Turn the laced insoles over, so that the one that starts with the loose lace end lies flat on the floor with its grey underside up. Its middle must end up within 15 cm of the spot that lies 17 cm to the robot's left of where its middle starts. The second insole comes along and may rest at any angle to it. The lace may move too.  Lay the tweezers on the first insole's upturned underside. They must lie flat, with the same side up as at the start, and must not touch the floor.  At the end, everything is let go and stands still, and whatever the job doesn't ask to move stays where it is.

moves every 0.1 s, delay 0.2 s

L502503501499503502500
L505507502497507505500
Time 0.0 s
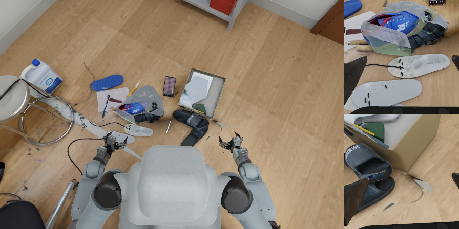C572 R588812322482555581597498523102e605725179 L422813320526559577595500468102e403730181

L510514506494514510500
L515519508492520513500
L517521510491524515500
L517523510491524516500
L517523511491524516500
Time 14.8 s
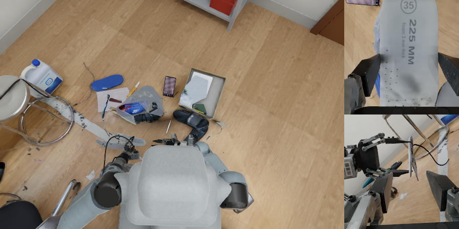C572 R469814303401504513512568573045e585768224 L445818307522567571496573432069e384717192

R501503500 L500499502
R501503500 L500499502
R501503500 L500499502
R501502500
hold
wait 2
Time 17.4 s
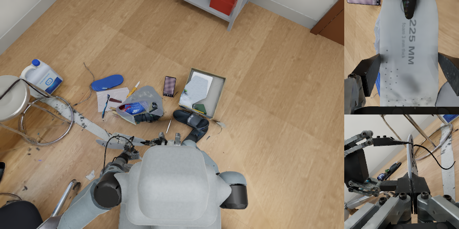C572 R450816305401504513512568572002e576771231 L445818308521567571496573432069e384717192

R500500500505499499498 L500500499499500500528
R500499499510499498498 L500500500500500500516
R500499500522497495498e514497512 L499499501500500500509
R499498499532496493498e516496515
R499496500541495492498
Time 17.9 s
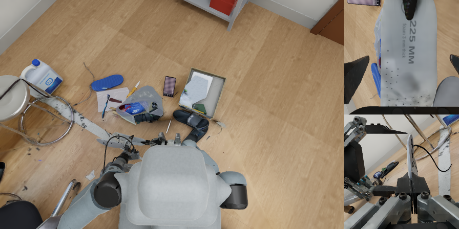C572 R451816306401506513514559579002e577771233 L445817308522567571496573432098e384717192

R498495499546494492498
R498494500548494491498
R499494500547494491498 L500500499
R498493498547494492498
R498493499547494492498
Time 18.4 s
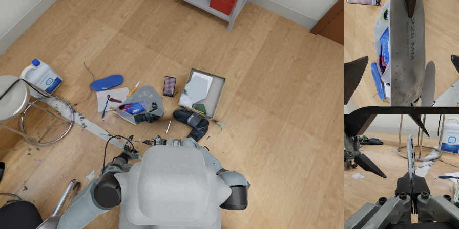C572 R451816306401513511509483598002e584769238 L445818308521567571496573432099e384717192

R498493498547494491498
R498494497546494491498
R498493496546494492498e515494507
R498494496546494492498e518492512
R498495496547494491498
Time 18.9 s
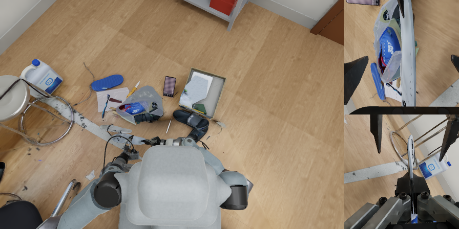C572 R451815306403519515491414550002e588768238 L445818307522567571496573432099e384717192

R496494496547494492498 L500499500
R497495496546494492498
R498497496545494491498
R498497496537495493498
R498496497530496495498
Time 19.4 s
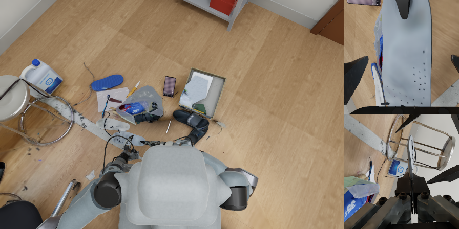C572 R450815305404519521475409466002e594765242 L445817308522567571496573432099e384716192

R499498498520497496498 L500500499500500500495
R500501498512498497498 L499500499500500500495
R500500500506499499498
hold
hold
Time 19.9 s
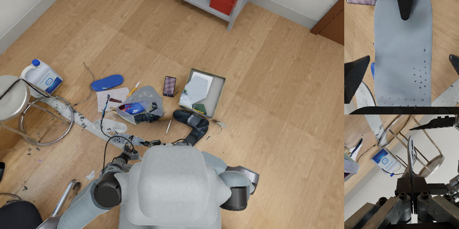C572 R450814303404516523472432432002e596764245 L444817307522567571496573432095e384716192

hold
hold
L501500502500500500481
L501499505500500500481
L501499506500500500463
L501500504500500500474
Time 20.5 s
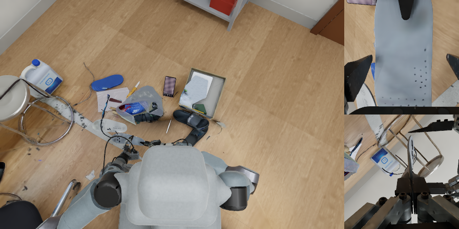C572 R450814304404516523472433431002e596764245 L445817308522567571496573432085e384716192

L501501501500500500483
L500501500500500500485
L500501500500500501485
L500501500500499501485
hold
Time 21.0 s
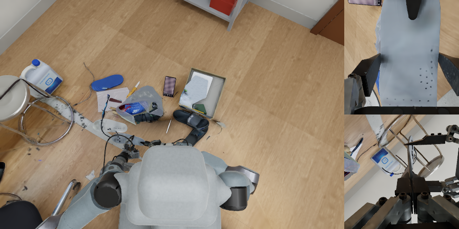C572 R450815304404516523472433431002e596764245 L445817309522567571496573432069e384717193

hold
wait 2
R500499499500500500523
R500499499500500500523
R510498497500500500534
R522500495500501499521
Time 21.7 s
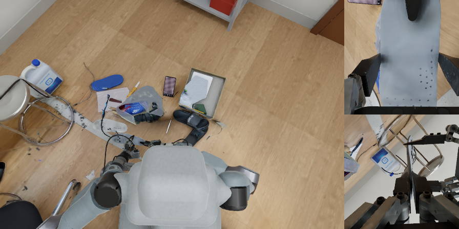C572 R450814304404516523472433431012e597763245 L445817309521567571496573432069e384718192

R544498491498502500516
R558493487497502501507
R565500491485508506516 L495504502497500500490
R563502497473515513513 L491509503494499501490
R560509499466518516516 L481518507487497503490
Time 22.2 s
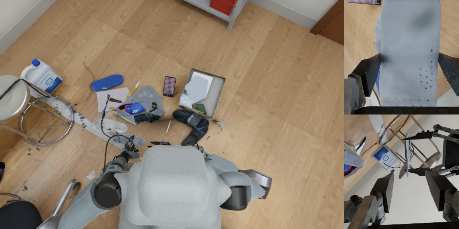C572 R468811300404514525473428436044e609755239 L445818309521568570496572431069e384719193

R560515501464519516509 L473527508481496504490
R557516501463519516512 L464532515477495505490
R557516500463519516508 L460538516474494506490
R557514500463518516512 L458539519473493506490
R556512500464518517508 L458541517473493506490
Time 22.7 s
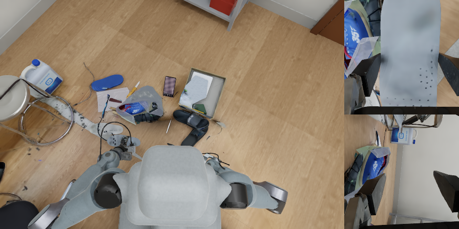C572 R497813302413509549489401499065e619744226 L433832310513589545499545411069e380726206

R554511500464519517512 L458546518475494506490
R553511499463518517508 L461552517476494506490
R553509498464518518512 L472556516486496504490
R553508500465518518508e518465497 L482556515495497502490
R551509498464517518512e519463503 L490546503497498501490
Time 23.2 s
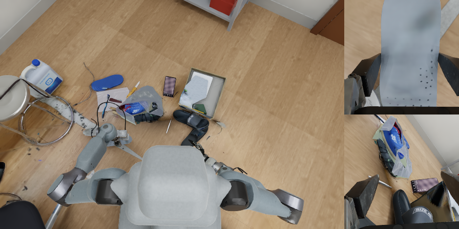C572 R529819305431526568535430562082e628728220 L414857319502600502506502400069e384745236

R552507500464517517508 L493533502
R546506500468515515510 L494518503
R540504499473513514506 L497511501
R527503499481509510506 L498504501
R518502500489505505500
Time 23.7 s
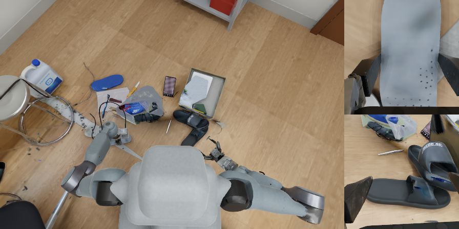C572 R553824306441547566568485572096e636713223 L411872320501600499508499400069e391753243

R507500500495502502500
R503499500
R500499501
hold
hold
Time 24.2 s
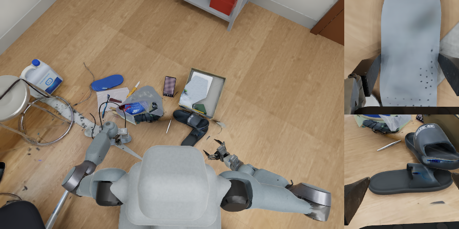C572 R559825306442553563574500568100e638707226 L411873320501600499508499400069e392753243

L500500500500501500514
L500500500500500500511
L500491500500500500514
L501482500500500500507
L515470504500509499500
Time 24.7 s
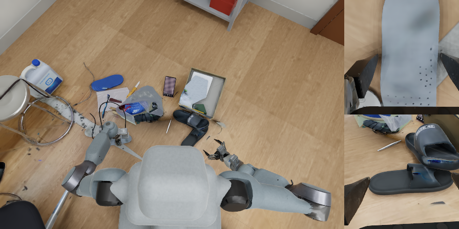C572 R559825306442553562574500568100e638707226 L411872320501600499507499400079e391753243

L529462507500517499500
L542471513501525499491
L548485515502530499491
L550493513500531499487
L549494513500531500492
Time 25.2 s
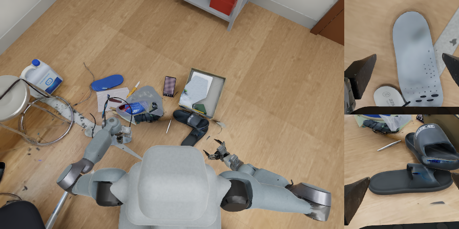C572 R559825306442553562574500568100e639707226 L421860323500600499481499402079e388749247

L548494515501531500489
L548495513500531499493e511502532
L547494513500531499489e512501534
L545494515500531500493
L546495512500530500489
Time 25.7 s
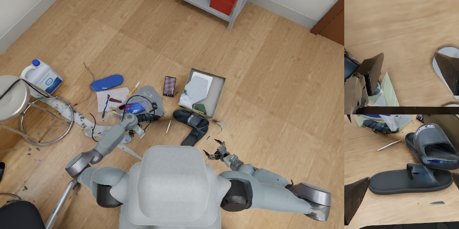C572 R559825306442553562574500568100e639707226 L444857329501600499432500427064e394752260

L545496513500530500493
L544496513500531500489
L544495514500531500492e521495538
L544495514500530500489e521490541
L543495515501530501492
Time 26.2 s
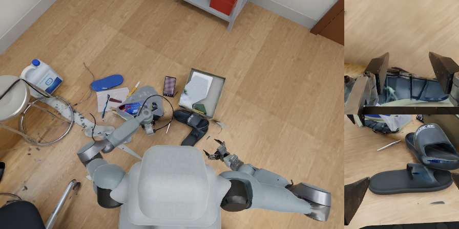C572 R559825306442553562574500568100e639707226 L469854336501600498402500479047e405753278

L545498513501530501489
L547501511500529500492e532486541
L541510508500518500495e532486536
L530517507501509502500
L519519500500503502500
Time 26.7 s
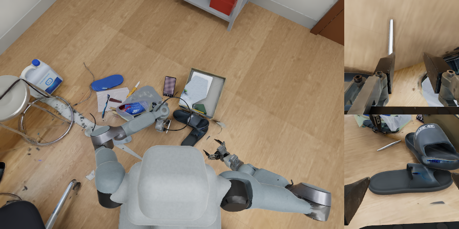C572 R559825306442553562574500568100e639707226 L490854341501600499403501524035e417750294

L512514498e516494513
L503507500e505491511
L499501502
hold
hold
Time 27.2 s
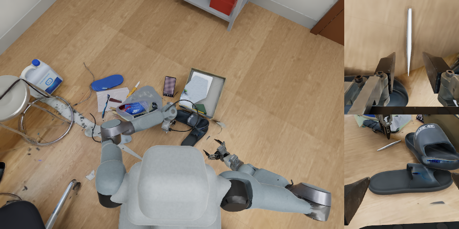C572 R559825306442553562574500568100e639707226 L498859342499600500404499529034e427748301

hold
L500508499
L499515498499501500500
L497524498499501500495e509495508
L497528498499501500495e513494510
L495522501500501501495
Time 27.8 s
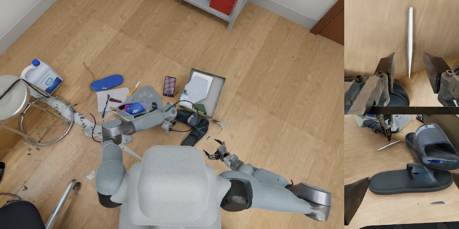C572 R559825306442553562574500568100e639707226 L498863342500600499405501530034e428748302

L495517502
L498510501
L499506499e506492509
L500503499500500500479e505488512
L498501502501500501479
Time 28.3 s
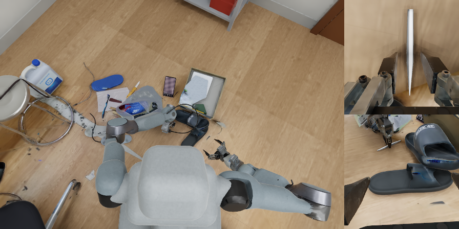C572 R559825306442553562574500568100e639707226 L497872342500600498405501530029e432747304

L498502500500500501476
L500501499500500500488
L500501499500500500492e502494505
L500501499500500500492e502494505
L499501499500501500492
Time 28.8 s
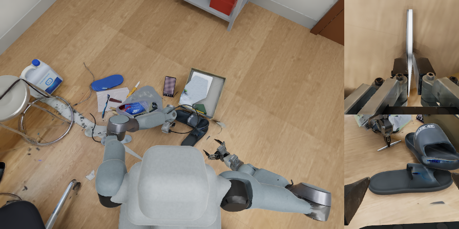C572 R559825306442553562574500568100e639707226 L497872342500600499405500530008e433744307

hold
hold
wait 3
L498492497
L497483496
L489466493500493500492
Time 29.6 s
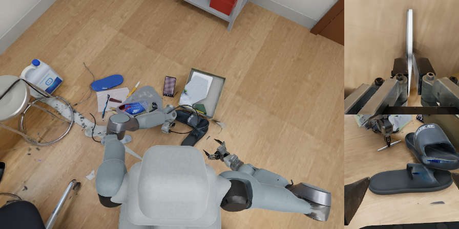C572 R559825306442553562574500568100e639707226 L497872342500600499405500530008e432742308

L482453489500486499492e456478502
L471462484500478499492e450483492
L467474482501473499492
L463485477500471499492
L463487477499471499492
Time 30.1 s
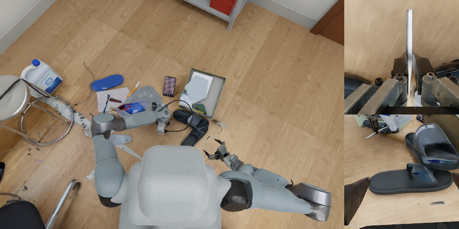C572 R559825306442553562574500568100e639707226 L483856336499600499400499499008e413736304

L463488479500471499492
L462489481500471499492
L461492482499471499492
L459494486500470499492
L457498488500470499492e470495465
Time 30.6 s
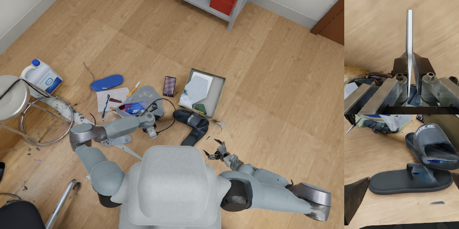C572 R559825306442553562574500568100e639707226 L464852327499600499412499452008e394734291

L456501489500470500492e474495465
L456503491500469500492
L455503492500470500492
L452503492500470500492
L452504493500470500492
